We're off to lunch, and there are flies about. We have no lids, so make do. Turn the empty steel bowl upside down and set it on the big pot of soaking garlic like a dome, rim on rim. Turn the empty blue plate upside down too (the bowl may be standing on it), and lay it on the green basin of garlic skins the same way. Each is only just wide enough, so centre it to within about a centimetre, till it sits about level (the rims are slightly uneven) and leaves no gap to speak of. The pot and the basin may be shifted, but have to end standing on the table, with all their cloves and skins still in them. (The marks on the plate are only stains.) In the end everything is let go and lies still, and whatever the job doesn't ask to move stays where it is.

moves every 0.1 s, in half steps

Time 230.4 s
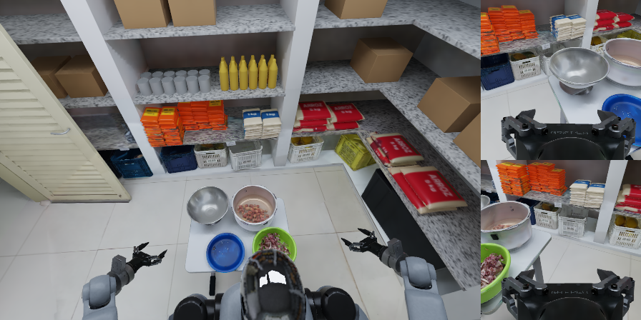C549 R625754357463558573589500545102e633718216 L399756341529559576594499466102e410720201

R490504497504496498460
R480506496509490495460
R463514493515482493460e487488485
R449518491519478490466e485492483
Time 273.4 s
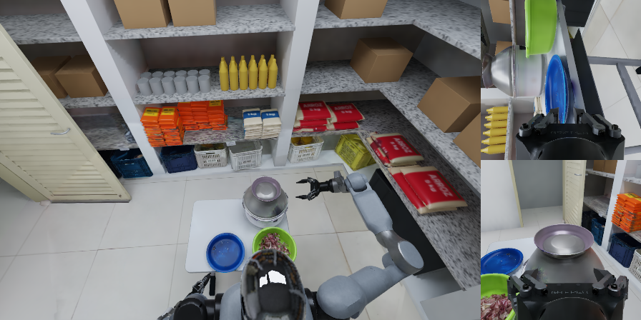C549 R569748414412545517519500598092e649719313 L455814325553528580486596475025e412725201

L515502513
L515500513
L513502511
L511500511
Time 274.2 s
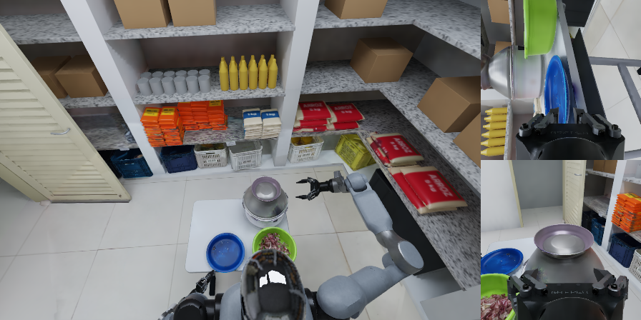C549 R569748414412545517519500598092e649719313 L458815329553528580486596475025e412728202

L507500509
L507498509
L507498509
L507498511
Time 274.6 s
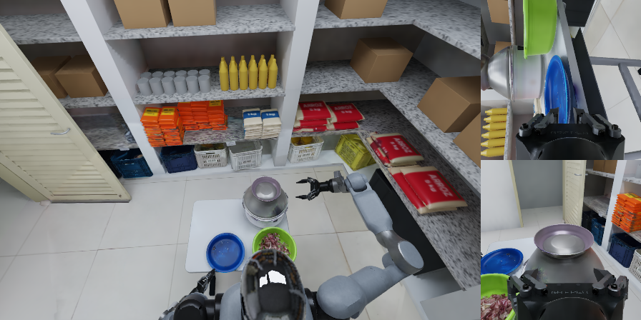C549 R569748414412545517519500598092e649719313 L460815330553528580486596475025e412730202

L507500509
L507498509
L507498509
L507498511
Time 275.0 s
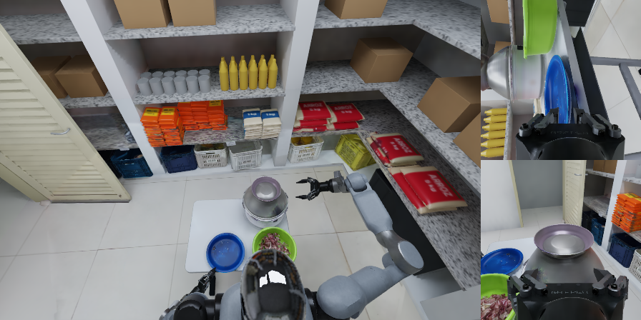C549 R569748414412545517519500598092e649719313 L461815332553528580486596475025e413731203

L505498507
L504498502500498500476
L502498500500498500476
L502498500500500498485
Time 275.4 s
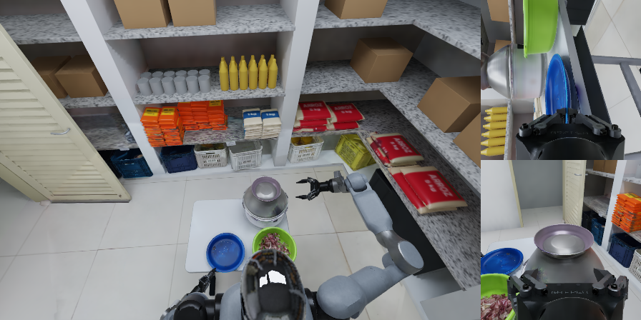C549 R569748414412545517519500598092e649719313 L461815333552528580486596475006e413732203

hold
hold
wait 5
L500492500
L500484500
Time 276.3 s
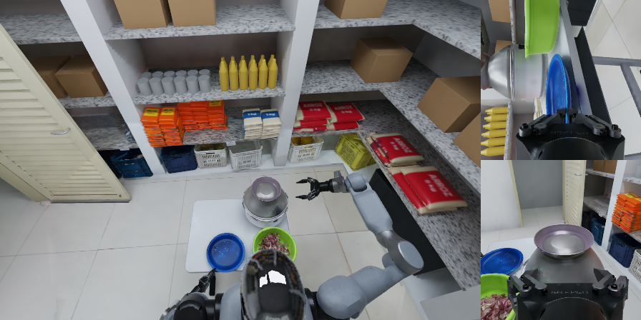C549 R569748414412545517519500598092e649719313 L461814333553528580487596475006e413731203

L502464504504500498496
L503446506507500495496
L505426509502498482496
L509416509497498472497
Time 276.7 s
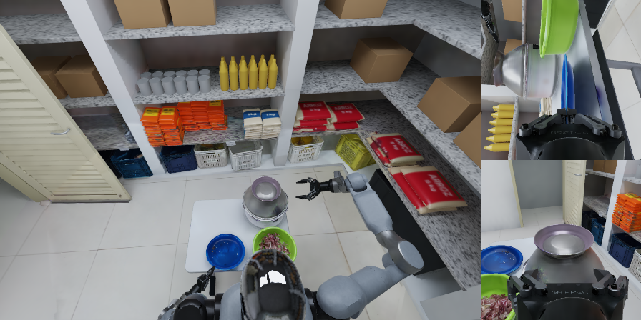C549 R569748414412545517519500598092e649719313 L462804333554523581496597475004e412727201

L515410511491498463498
L517406512488496457498
L521410510488496457498
L523420508488496457498e458454522
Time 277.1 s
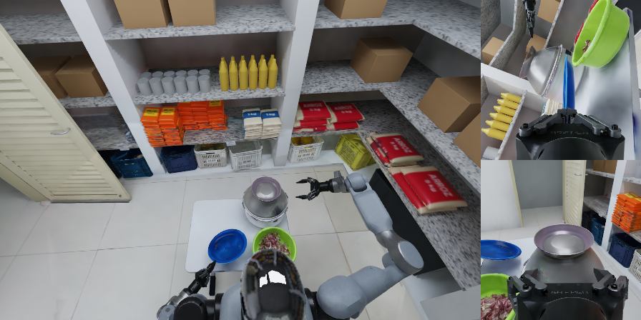C549 R569748414412545517519500598092e649719313 L464789335557515581523592467004e410720201

L523428508486496457498e449454532
L526436506484498456498
L528442506482500458498
L527446508480502460498
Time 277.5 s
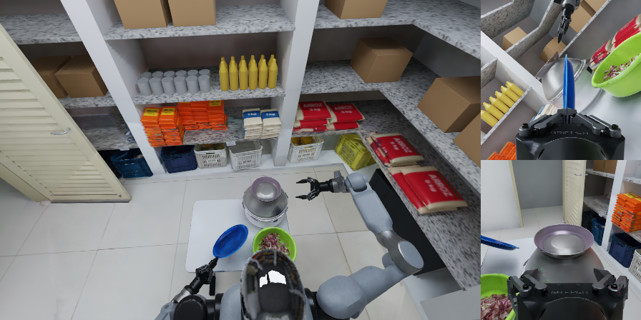C549 R569748414412545517519500598092e649719313 L469776337558507581553572456004e400711208

L530450507476504460498e454460546
L532454507475506462498e455462548
L534458505475506462498
L532462507475506462498
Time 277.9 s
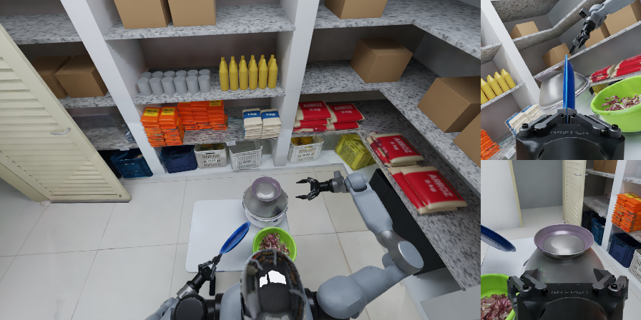C549 R569748414412545517519500598092e649719313 L475768338562504578569544443004e391705217

L532466507473508463498
L532470507473510463498e486498521
L534472505475510464498e493512511
L527472510475508464498
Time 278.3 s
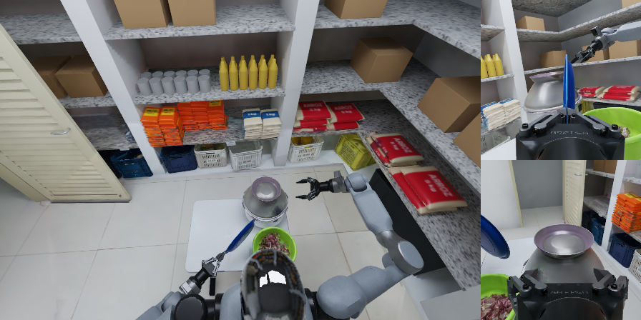C549 R569748414412545517519500598092e649719313 L480764339567502574573512433004e387704224

L532480507471510465498
L534482507471510465498e485514529
L535486507471512465498e492528519
L531486509473512465498
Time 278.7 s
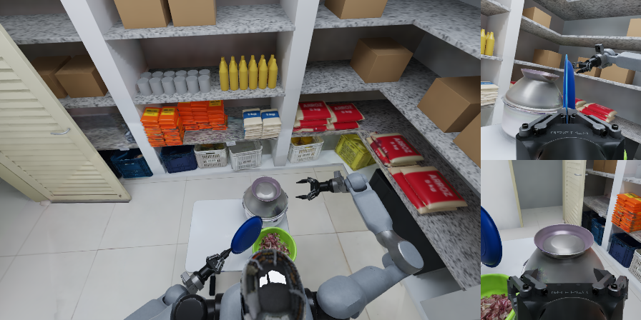C549 R569748414412545517519500598092e649719313 L487760341573499568567477429004e383706232

L531494509471512469498
L534500507469512469498e479514556
L535500507469514469498e480514562
L533502509466516471498
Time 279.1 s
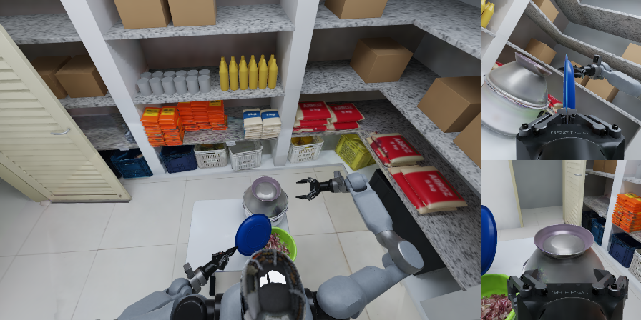C549 R569748414412545517519500598092e649719313 L494760342578497562551447433004e378707248

L535506509466516473498
L535510507466516473498
L536516505466518475498
L538524501466520479498e517480642
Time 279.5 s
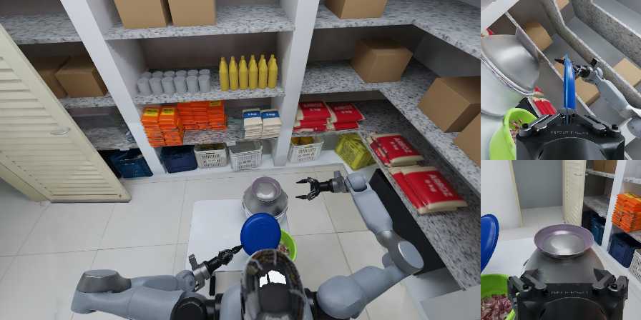C549 R569748414412545517519500598092e649719313 L501761344584495554531422445004e376699284

L536522505464518477498e519512584
L535520509464518477498
L535526511464520479498
L535530509462520478498
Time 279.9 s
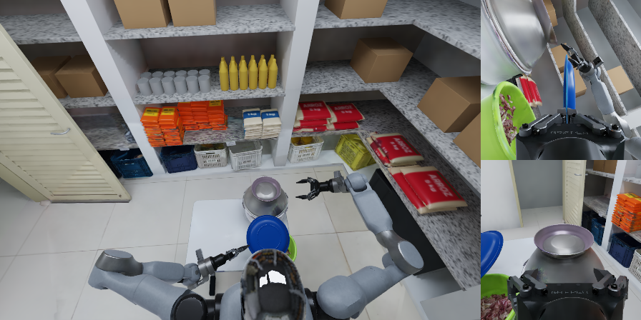C549 R569748414412545517519500598092e649719313 L508766346590494544510406466004e381701302

L533538511462520480498
L531544511461520482498e550518593
L525548512467516487498e554516589
L521552508471516489498
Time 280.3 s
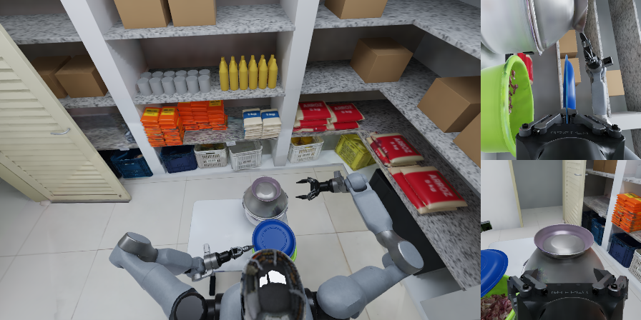C549 R569748414412545517519500598092e649719313 L514774347594493533496400492004e390706318

L512552505480510494498
L507548507492504497498
L506534503e533518537
L504524502e531508535
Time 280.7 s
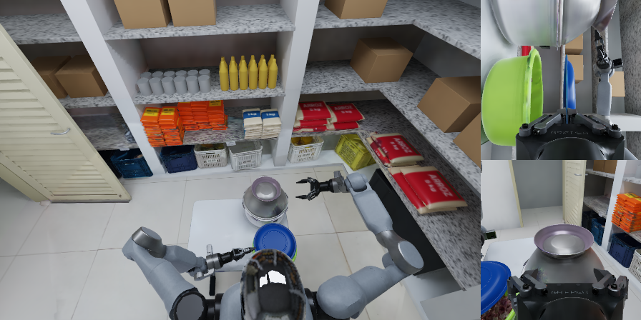C549 R569748414412545517519500598092e649719313 L516782348595493531493400498004e396711326

L502512500
L500504502
L500498500
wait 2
L502506500500500504498
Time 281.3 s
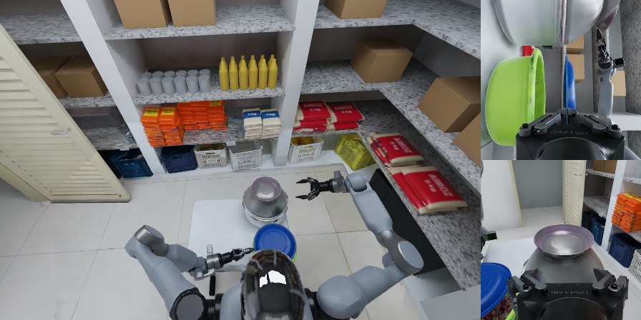C549 R569748414412545517519500598092e649719313 L516784348595493531494400498004e398711328

L502514500497500506498
L504516500497500508498
L504514498497500506498
L504510500497500506498e513490515
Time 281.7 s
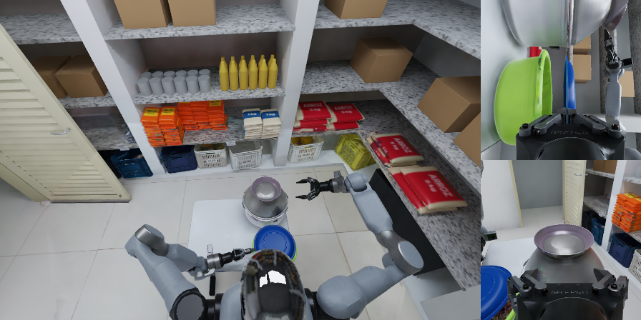C549 R569748414412545517519500598092e649719313 L516787349595499531499400500004e398710328

L502512498497502506498e515490515
L504508498
L502508498
L500510498
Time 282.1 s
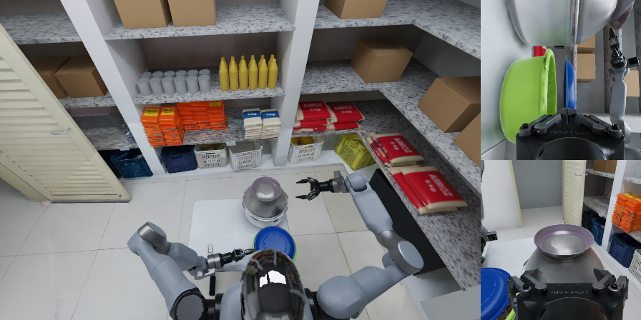C549 R569748414412545517519500598092e649719313 L516789348595501530501400501004e400709330

L500510500
L502508500
L502508502
L502508502
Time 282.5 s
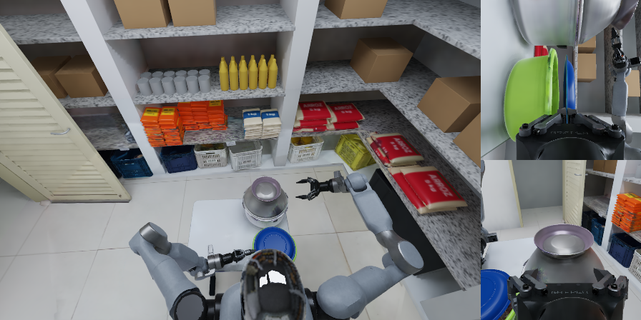C549 R569748414412545517519500598092e649719313 L517791348595501530501400501004e401711331

L500510502
L500508500
L500508500
L502508500
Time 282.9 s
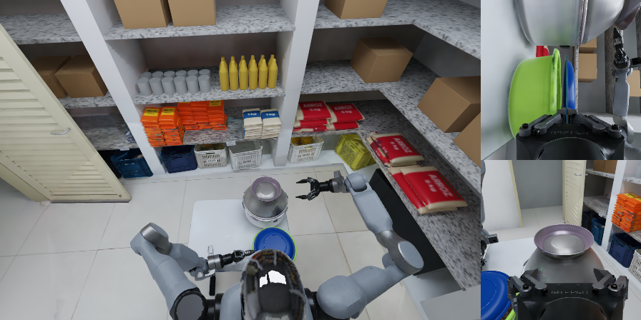C549 R569748414412545517519500598092e649719313 L516793348595501530501400501004e401712331

L502508502
hold
hold
hold
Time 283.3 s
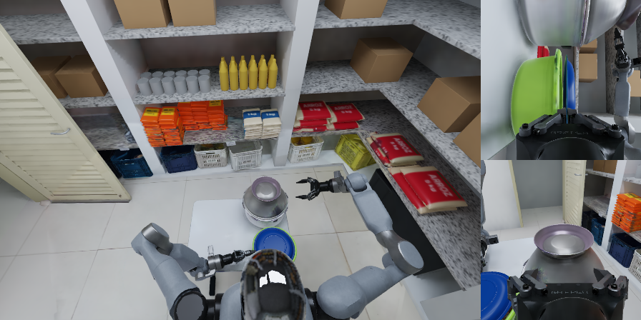C549 R569748414412545517519500598092e649719313 L516794349595501530501400501004e402713331

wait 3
L500494498500500500514
L498490498500500500508
L498492500497498516511
L496496498493500530505
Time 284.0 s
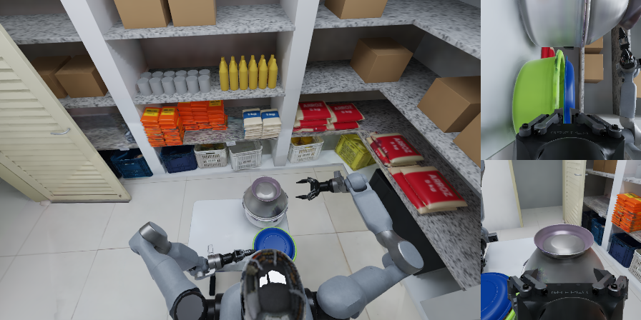C549 R569748414412545517519500598092e649719313 L516794349595509531509400502014e401708331

L502484496493500532510
L505488494491500533508
L505488494491500533513e475430466
L507486495493500534509e472440459
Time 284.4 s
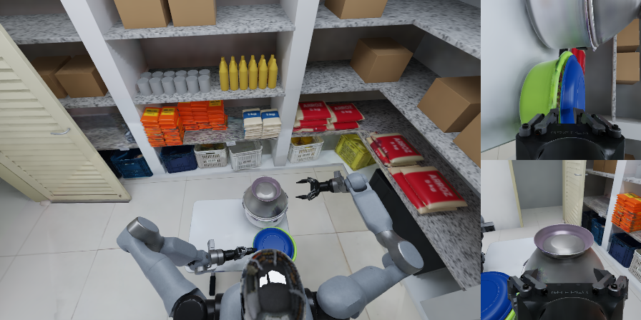C549 R569748414412545517519500598092e649719313 L516794349589535530534406508027e398692327

L509484495493500532514
L513484493493502532510
L513488493493502532516e494458481
L512488495493502532511e490474479
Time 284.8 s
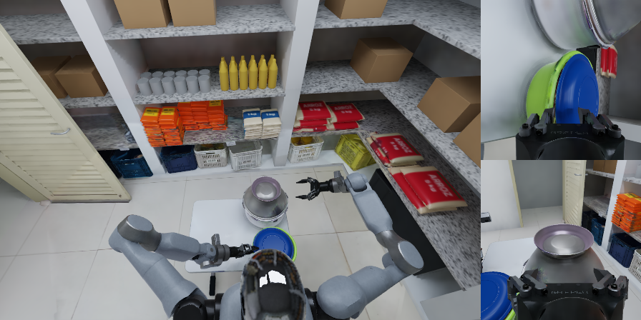C549 R569748414412545517519500598092e649719313 L517793349578557527556418512043e397681324

L514486497493500532516
L516488497493502534511
L503488492496502520507e476518478
L487484493e452532454
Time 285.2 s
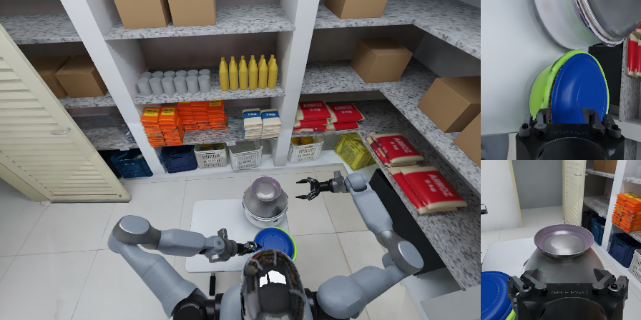C549 R569748414412545517519500598092e649719313 L518791349566571525569429515056e395680321

L475494492
L479488492
L477482492e463518446
L477480492e457526440
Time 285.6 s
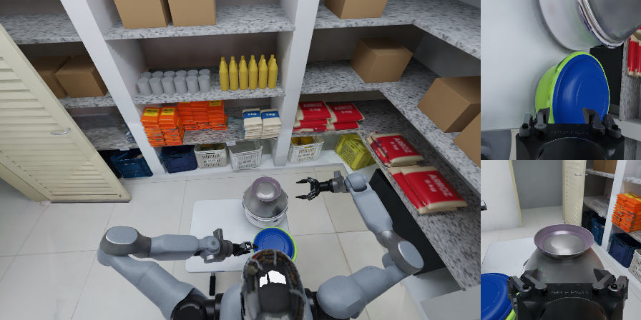C549 R569748414412545517519500598092e649719313 L513788348566571525569430515056e388683312

L478480494
L484484495
L486482497
L486478495e476518454
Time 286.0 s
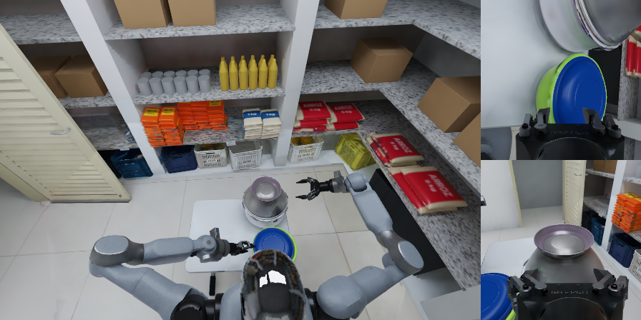C549 R569748414412545517519500598092e649719313 L510784348566571525569429515056e383685304

L484474495e475524448
L486472495
L488472495
L490474497
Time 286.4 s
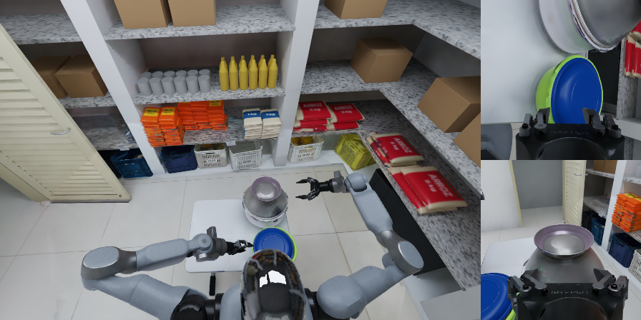C549 R569748414412545517519500598092e649719313 L507779347566571525569429515056e380688295

L490474497
L494484497e490514473
L498494498e495512486
hold
